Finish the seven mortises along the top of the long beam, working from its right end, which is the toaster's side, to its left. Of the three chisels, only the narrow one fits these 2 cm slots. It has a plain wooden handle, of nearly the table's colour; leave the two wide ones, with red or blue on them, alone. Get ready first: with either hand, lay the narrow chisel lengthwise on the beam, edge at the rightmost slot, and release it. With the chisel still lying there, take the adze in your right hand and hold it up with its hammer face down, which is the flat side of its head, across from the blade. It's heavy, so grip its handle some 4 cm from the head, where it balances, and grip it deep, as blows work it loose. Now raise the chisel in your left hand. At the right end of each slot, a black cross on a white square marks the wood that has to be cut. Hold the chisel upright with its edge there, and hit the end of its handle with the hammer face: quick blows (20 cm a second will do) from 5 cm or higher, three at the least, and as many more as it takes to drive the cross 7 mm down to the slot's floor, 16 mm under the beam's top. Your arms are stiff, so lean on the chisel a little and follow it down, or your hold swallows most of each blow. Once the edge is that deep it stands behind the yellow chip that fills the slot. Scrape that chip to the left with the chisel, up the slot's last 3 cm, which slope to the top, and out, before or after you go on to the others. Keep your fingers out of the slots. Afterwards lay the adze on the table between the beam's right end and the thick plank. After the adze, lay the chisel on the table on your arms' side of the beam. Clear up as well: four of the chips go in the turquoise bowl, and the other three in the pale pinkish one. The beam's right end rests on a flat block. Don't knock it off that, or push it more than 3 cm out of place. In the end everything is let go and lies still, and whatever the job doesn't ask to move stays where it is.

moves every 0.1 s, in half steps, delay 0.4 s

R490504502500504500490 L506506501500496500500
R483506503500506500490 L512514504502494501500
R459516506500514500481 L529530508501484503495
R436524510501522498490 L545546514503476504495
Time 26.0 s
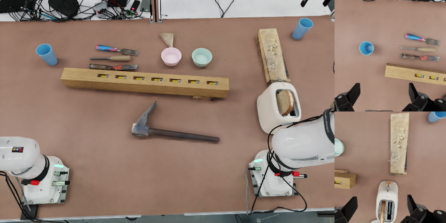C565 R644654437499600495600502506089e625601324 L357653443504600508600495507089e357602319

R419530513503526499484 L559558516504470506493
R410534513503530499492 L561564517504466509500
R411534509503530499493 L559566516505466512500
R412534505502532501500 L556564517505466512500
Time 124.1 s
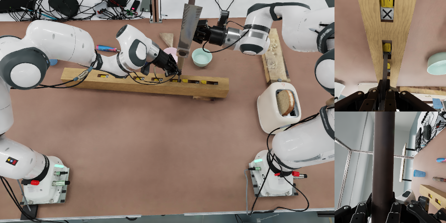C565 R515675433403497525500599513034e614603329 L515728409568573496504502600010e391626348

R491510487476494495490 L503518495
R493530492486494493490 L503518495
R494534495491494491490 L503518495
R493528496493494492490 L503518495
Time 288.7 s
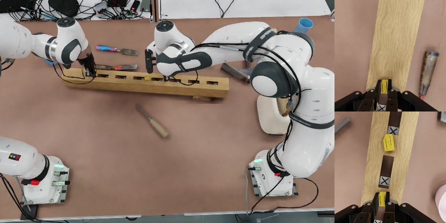C565 R497745412500600500489500599016e579624344 L401747419500600500491500600016e369607331

R512458513 L526458511
R517440524501502503490 L540444518501500498490
R524442537502504505490 L563452530505500494490
R531452545502506505490 L579468538507498490490
R536466549502508505490 L589484541509498487490
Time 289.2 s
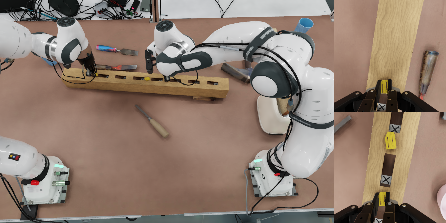C565 R499745411502600499488501599016e580623344 L401746419500600501491499600016e369607330

R538476548502508505490 L595496543510498485490
R538480548502508505490 L601502549511498483490
R537480546502508505490 L603508552512496481490
R537478546502508505490 L607512554510496480490
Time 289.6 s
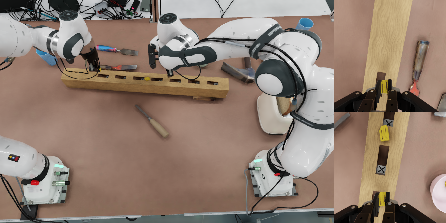C565 R503739415502600499490501599016e582621344 L408738422501600505491496599016e369606328

R538476544502508505490 L609512555510496480490
R540476545503508504490 L609512555508496479490
R540474545503508504490 L608510557508496479490
R539476547502508505490 L608510557508496479490
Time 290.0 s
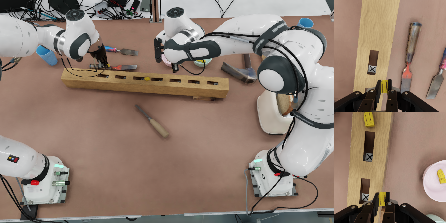C565 R510738422502600499493501600016e585621345 L420735427506599512491488599016e372607329

R537476546502508505490 L608510557510496480490
R538482548502508505490 L608512557509496482490
R537486550503508504490 L606514556507496481490
R536492549503508504490 L605518558506496483490
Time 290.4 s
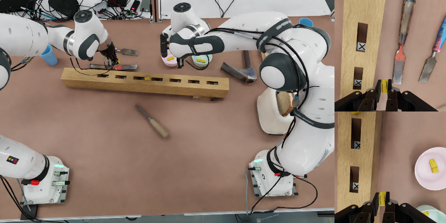C565 R516737428502600499496501600016e587620347 L433734432513597519490482598016e375609332

R535496551502506505490 L604520560505496485490
R534500553502506505490 L604522560505496487490
R532504557502506505490 L603522561506496488490
R531508558503506504490 L602524565508496488490
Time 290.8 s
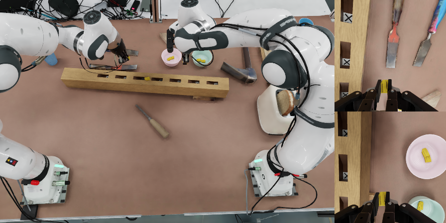C565 R524736434502600499499501600016e589620348 L447734438519595525488477597016e379613336

R529512562503506504490 L596524567508496488490
R528512564504506506490 L596526567509498491490
R528512564504506506490 L594524568509498491490
R529512566504506506490 L595524568509498491490
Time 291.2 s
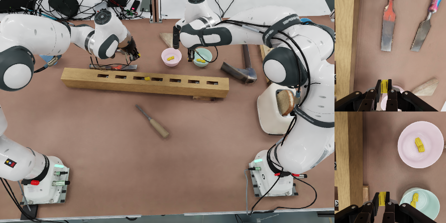C565 R531737439502600499502501600016e591620350 L461734442524593528486475596016e384618341

R528510568504506504490 L595524568510496489490
R527510567504506504490 L595526568510496489490
R527512567504504504490 L595526568512496490490
R527512567504504504490 L595526568512498490490
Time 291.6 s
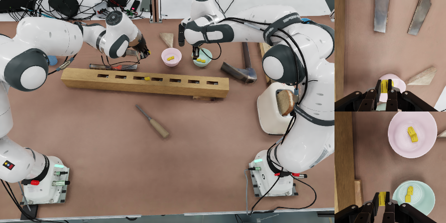C565 R538739444502600498504502600016e592622353 L474734448528591531484472595016e391624345

R528512568504506504490 L595526568512498490490
R527512565504506504490 L591528568509498491490
R523510561504504504490 L579530565508496493490
R516508553504504504490 L563532557507496495490e546594523
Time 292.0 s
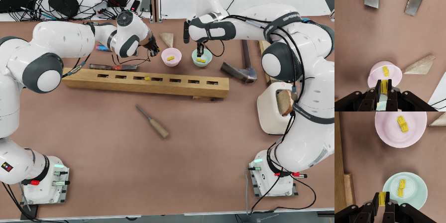C565 R544742450502600498506502600016e594624356 L487734453531588535482469593016e397632348

R511508546504502504490 L549538549
R504508540504502504490 L538540540
R501506538504502504490 L532540534
R499506538504502504490 L527538531
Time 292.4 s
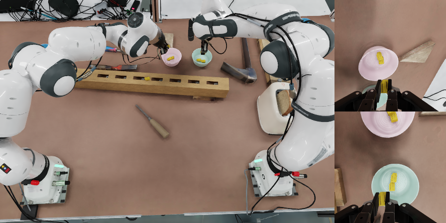C565 R550744456502600498508502600016e595627359 L500735459535585539481466592016e403641351

R500504536504502504490 L521534529
R500504536504502504490 L520534528
R501502534504502504490 L518534527
R501502534505502503490 L517534524
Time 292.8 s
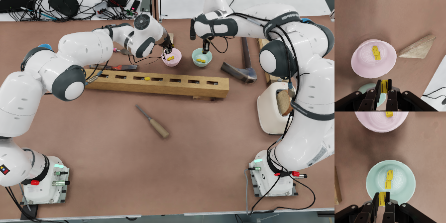C565 R552746459502600498508502600016e595629361 L505738462535584541480464591016e407648352

R499502533505502503490 L515534523
R495500531505502503490 L510530521
R494498529506500505490 L506528519
R494498529506500505490 L503524517
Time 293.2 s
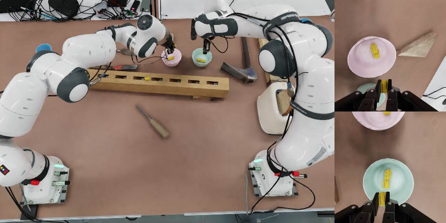C565 R553747460502600497508503600016e596630362 L508739464535584541480464591016e409653353

R494496529506502505490 L501524516
R494496529507502504490 L500522513
R494498526505502503490 L500524513
R495500518 L503520513
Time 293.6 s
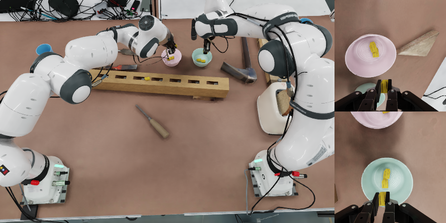C565 R554748460502600497508503600016e596630362 L509741465535584541480464591016e410656354

R495502511 L504512511
R496502504 L505504507
L503496504
L502494501
